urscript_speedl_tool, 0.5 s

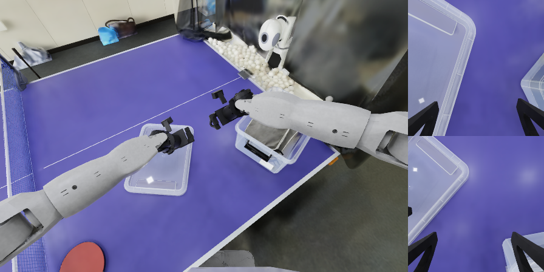R 69 637 503, -35 88 32, 80 10 60, 90. L -92 708 437, 30 81 51, 86 -46 22, 90. Base. Head 0 56. Camera 859, 0 84 55, 100 0 0

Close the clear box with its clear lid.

speedl(in_tool([-0.016, -0.087, 0.029, 0.05, 0.11, 0.01]), a=5) # right
rq_move(2) # right
speedl(in_tool([0.016, -0.101, -0.014, -0.06, 0.03, 0.27]), a=5) # left
rq_move(2) # left
set_base([0.000, 0.000, 0.000])
set_head([0.00, 0.00])
